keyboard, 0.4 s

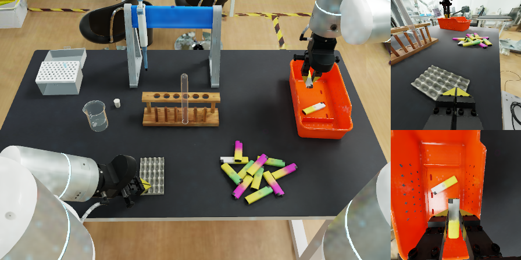R 379 776 849, 1 100 1, -100 1 6, 21. L -124 839 481, 63 71 32, 44 1 -90, 0. Camera 859, 1 78 63, 100 -1 0

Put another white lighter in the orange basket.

R> f19 x11
